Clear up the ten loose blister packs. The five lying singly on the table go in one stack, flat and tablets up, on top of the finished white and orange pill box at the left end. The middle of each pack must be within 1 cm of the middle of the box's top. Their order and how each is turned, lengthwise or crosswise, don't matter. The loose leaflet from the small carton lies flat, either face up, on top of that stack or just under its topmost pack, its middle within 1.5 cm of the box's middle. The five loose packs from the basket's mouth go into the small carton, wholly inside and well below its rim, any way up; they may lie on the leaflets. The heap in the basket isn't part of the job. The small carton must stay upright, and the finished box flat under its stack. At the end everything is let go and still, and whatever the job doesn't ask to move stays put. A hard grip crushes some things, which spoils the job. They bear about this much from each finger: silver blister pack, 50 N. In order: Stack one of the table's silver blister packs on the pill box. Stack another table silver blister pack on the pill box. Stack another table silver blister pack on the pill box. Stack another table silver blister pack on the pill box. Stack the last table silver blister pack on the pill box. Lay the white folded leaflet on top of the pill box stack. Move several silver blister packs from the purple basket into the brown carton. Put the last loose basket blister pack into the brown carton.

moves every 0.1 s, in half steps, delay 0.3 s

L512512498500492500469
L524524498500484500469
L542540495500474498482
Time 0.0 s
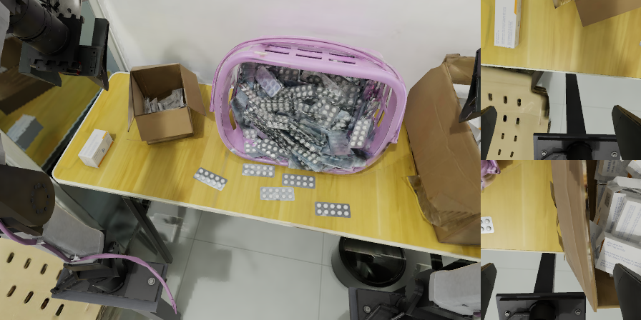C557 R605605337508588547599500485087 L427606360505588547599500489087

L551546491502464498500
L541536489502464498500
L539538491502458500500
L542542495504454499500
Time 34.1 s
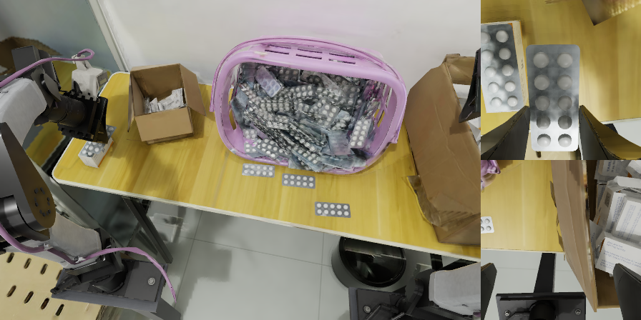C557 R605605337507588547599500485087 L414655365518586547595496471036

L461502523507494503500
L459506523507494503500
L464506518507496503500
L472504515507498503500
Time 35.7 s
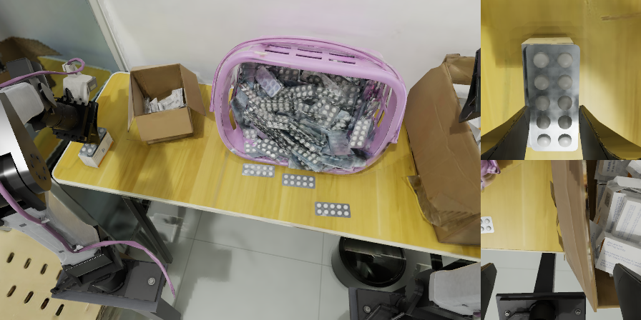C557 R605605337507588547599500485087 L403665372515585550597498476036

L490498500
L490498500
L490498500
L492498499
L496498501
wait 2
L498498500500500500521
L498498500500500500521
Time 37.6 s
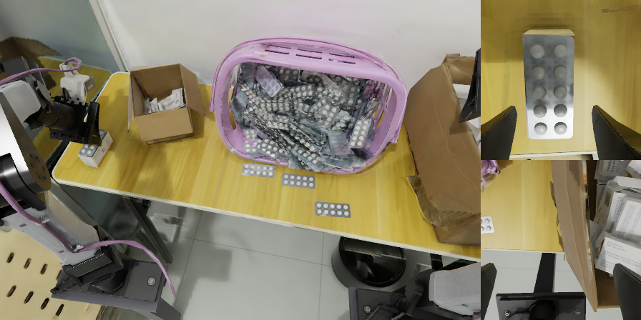C557 R605605337507588547599500485087 L403663370515586549597496476057

L573474464498510502500
L559490464496506501500
L561500464496510501500
L569504464498514502500
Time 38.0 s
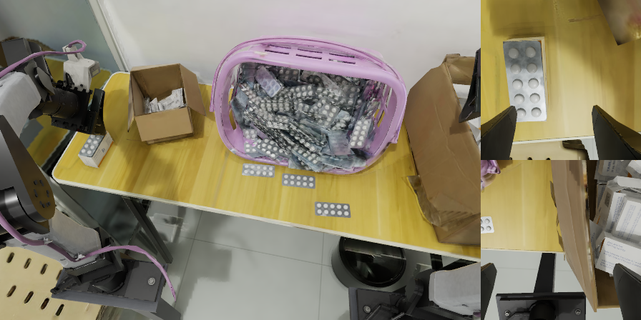C557 R605605337507588547599500485087 L412652369517584552596499471057

L582504458498520502500
L560498468498514502500
L558500472498514502500
L566504471498516502500
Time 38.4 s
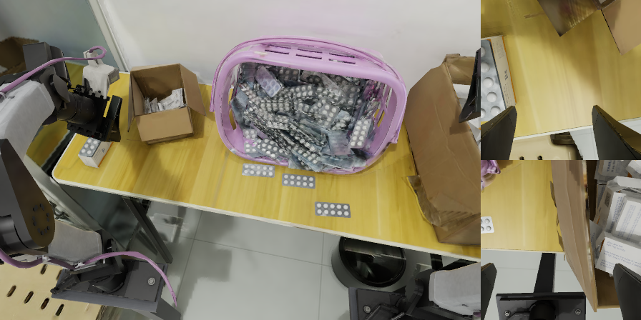C557 R605605337507588547599500485087 L423652364522584549592498461057

L581506464498520502500
L557502474500512502500
L557502476500512502500
L565504477501514504500
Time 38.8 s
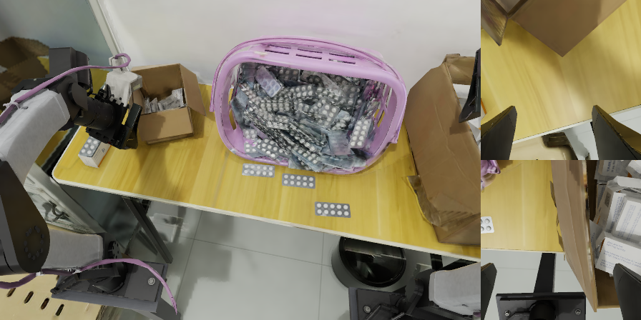C557 R605605337507588547599500485087 L436652360529584545585498448057

L581504476501520504500
L554500483503512504500
L552500485502510502500
L562502486502514502500
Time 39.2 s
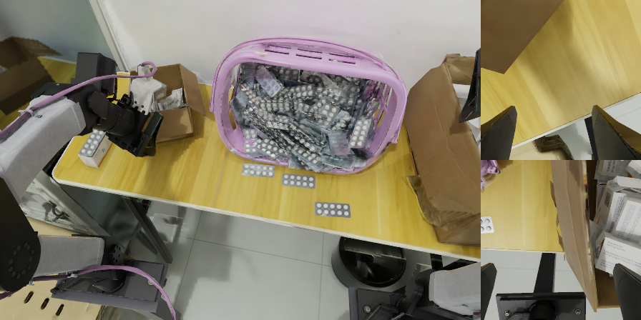C557 R605605337507588547599500485087 L446653357534585541579498439057

L580504483502520502500
L556504485500512502500
L555508487499510504500
L563506490501514504500
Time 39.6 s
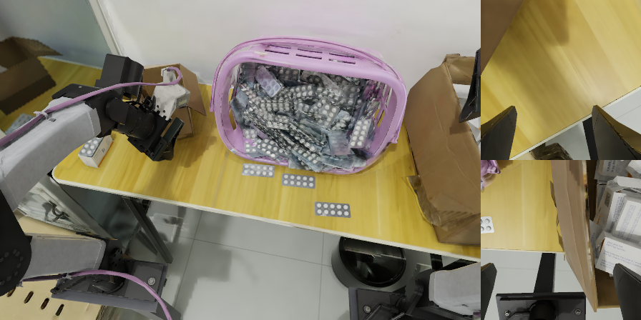C557 R605605337507588547599500485087 L457653355539584538571499430057

L582504491501520504500
L559496498502512502500
L561488504506512499500
L572484504508514499500
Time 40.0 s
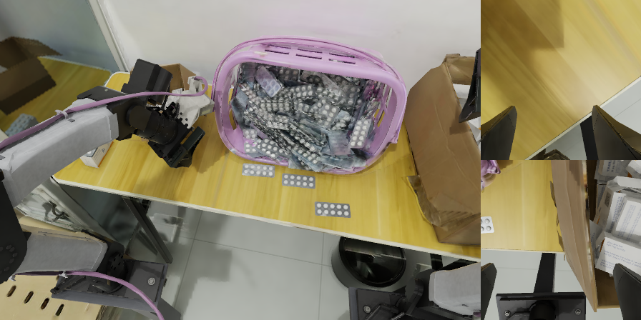C557 R605605337507588547599500485087 L470657351542586529560498420057

L589486499506520499500
L565486501506512499500
L565486503506512499500
L575486502506516499500
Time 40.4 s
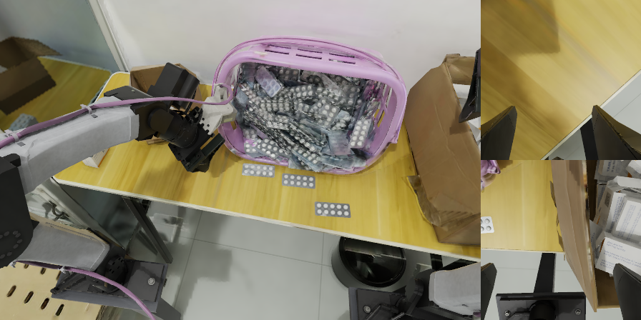C557 R605605337507588547599500485087 L481657349545586524550497414057

L593488501506522499500
L567488501506514499500
L569488501506516497500
L579486501508518497500
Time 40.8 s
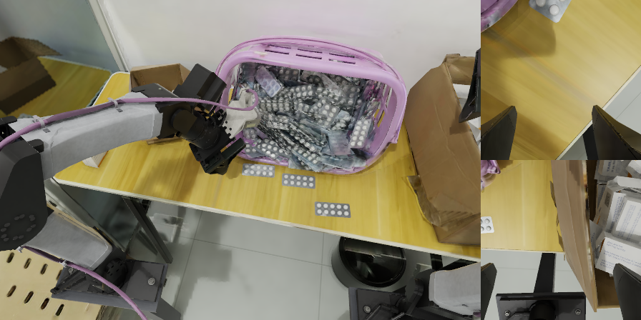C557 R605605337507588547599500485087 L492658348547586518540497408057

L597488498508524497500
L572488496506520497500
L573488498506520497500
L581488501506524497500
